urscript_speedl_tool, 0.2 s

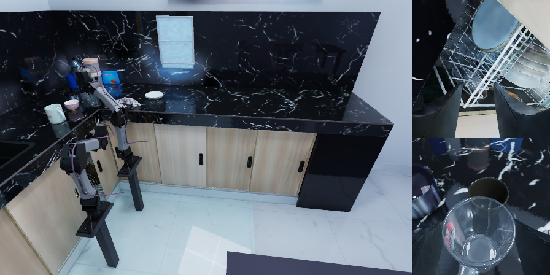R -825 517 1510, -35 16 92, 93 0 36, 80. L -787 793 1171, -83 29 47, 52 70 49, 39. Camera 649, 0 52 85, 100 0 0

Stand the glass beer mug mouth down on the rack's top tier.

speedl(in_tool([0.031, -0.001, -0.009, 0.00, 0.02, 0.01]), a=5) # right
rq_move(140) # right
speedl(in_tool([0.002, -0.002, -0.068, 0.18, 0.10, -0.69]), a=5) # left
rq_move(137) # left
